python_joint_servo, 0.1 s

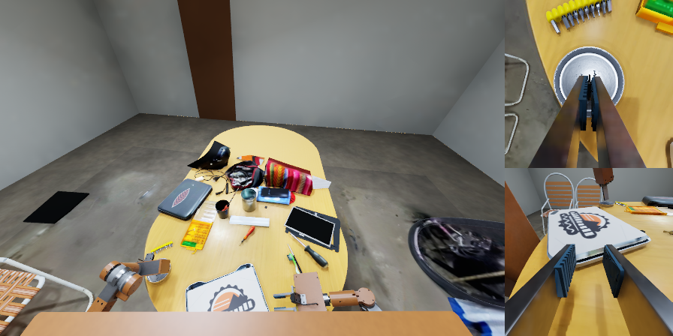R joints 91 -68 -112 -81 95 67 -99, 230 -100 61, 3 93 -36, 100 -3 0, 30. L joints -73 -80 114 -128 10 90 -32, 348 388 46, 37 6 -93, 14 -99 0, 3. Torso joints 261. Base. Camera 55 -1 820, 78 -1 -63, 0 -100 1
right.servo_j([1.585, -1.181, -1.953, -1.416, 1.661, 1.173, -1.719])
right.gripper.move(0.030)
left.servo_j([-1.279, -1.398, 1.984, -2.232, 0.176, 1.577, -0.559])
left.gripper.move(0.003)
torso.move(0.261)
base.move(0.000, 0.000, 0.000)

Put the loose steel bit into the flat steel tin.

left.servo_j([-1.271, -1.399, 1.982, -2.206, 0.177, 1.542, -0.560])
left.gripper.move(0.000)
